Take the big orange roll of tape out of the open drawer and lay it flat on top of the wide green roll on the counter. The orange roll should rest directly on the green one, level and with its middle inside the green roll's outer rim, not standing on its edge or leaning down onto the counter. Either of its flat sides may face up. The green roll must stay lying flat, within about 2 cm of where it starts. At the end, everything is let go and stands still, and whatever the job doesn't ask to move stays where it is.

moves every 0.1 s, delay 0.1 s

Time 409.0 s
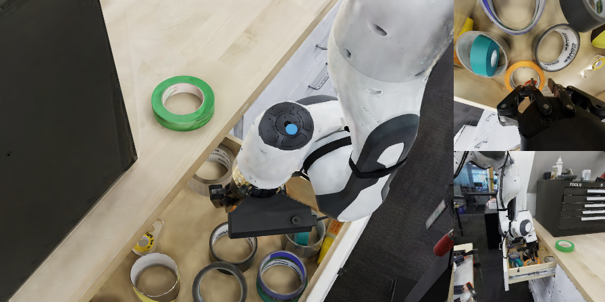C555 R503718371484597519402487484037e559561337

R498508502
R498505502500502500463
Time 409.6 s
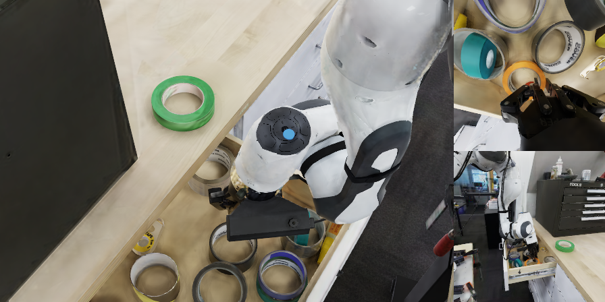C555 R503720372484597519402487484020e558563337

R500501500500501500480
R500501500500501500480
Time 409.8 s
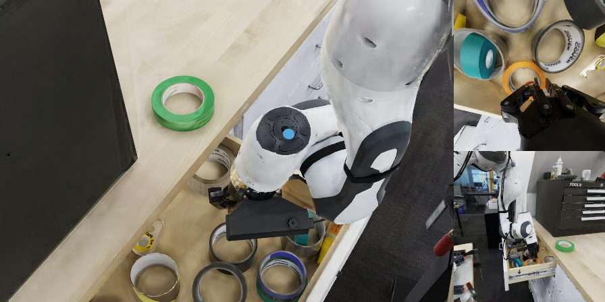C555 R502720372483597520402486485020e558563336

hold
hold
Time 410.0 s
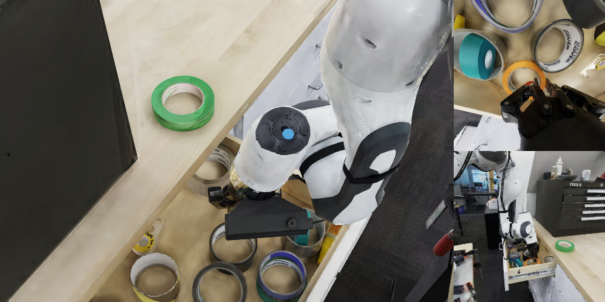C555 R502720372483597520402486486020e558563336

hold
R501501499
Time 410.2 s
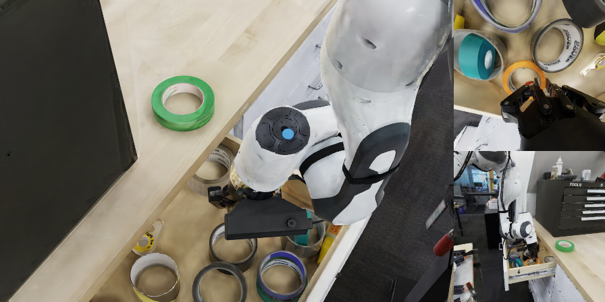C555 R502720372483597520402486486020e558563336

R501501499
R501501499
R501501499
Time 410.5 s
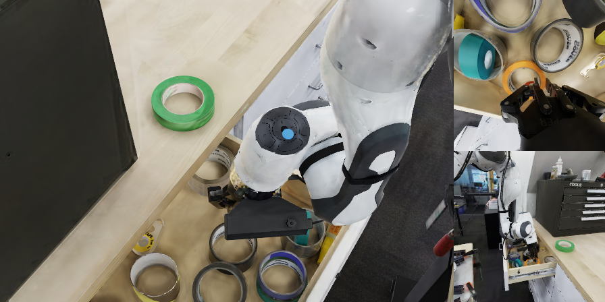C555 R502720372483597520402486486020e557563336

R502501499
R502501499
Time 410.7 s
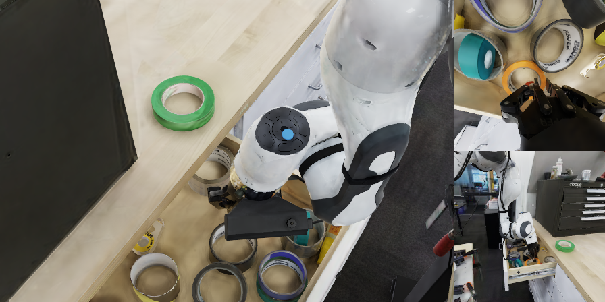C555 R502720372483597520402486485020e557563336

R502501499
R502501499
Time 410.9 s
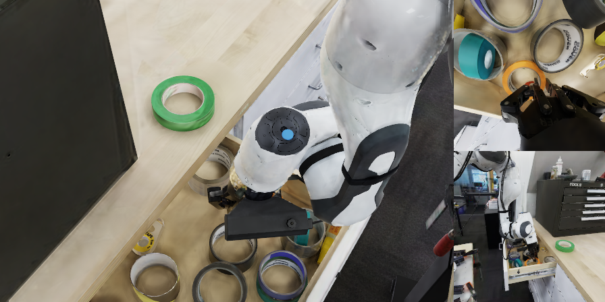C555 R502720372483597520402486485020e558563336

R502501499
R502501499
R502490499
R502479500
R501457499500499499490
R501436499500498499490
R500419498499491497490
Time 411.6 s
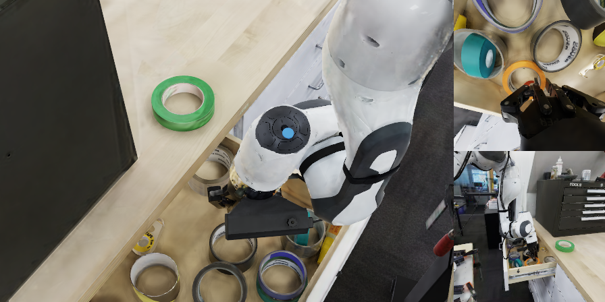C555 R502716372484597520402487484019e560560337

R502409497498484496490
R505427500498486497490
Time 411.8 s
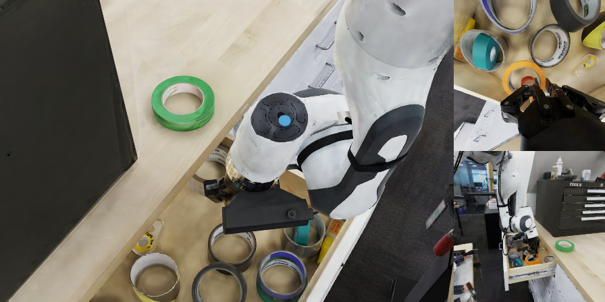C555 R501709370484597519403488480019e565554338

R506430504499484497490
R507436504499481495490
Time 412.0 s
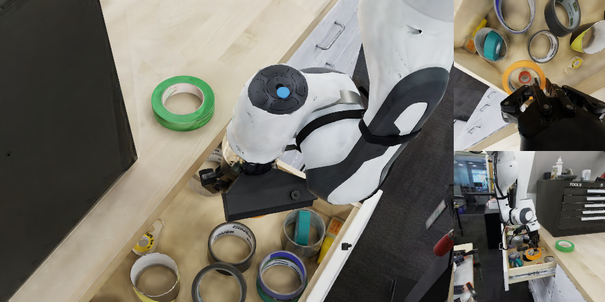C555 R500699370484597516405489472019e573547342

R503438503499477494490
R499436507499475494490
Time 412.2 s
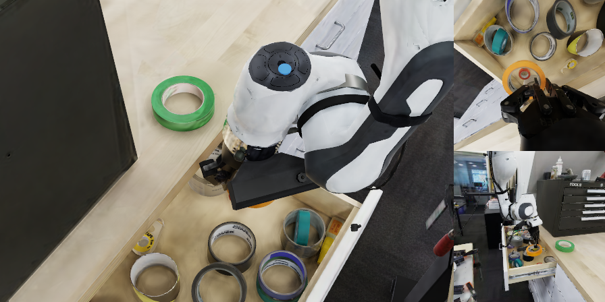C555 R499691369485598512409491461019e580542345

R496438513500475494490
R492441518500475494490
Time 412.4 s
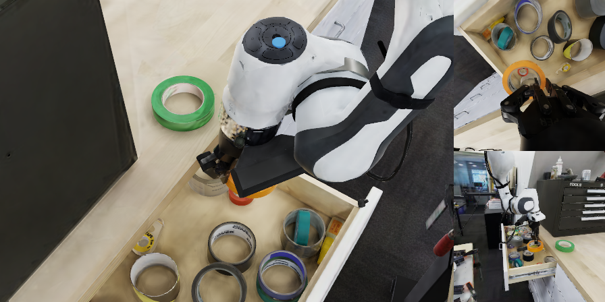C555 R499685370486599510413492452019e584539345

R486448524500474494490
R481455528500474494490
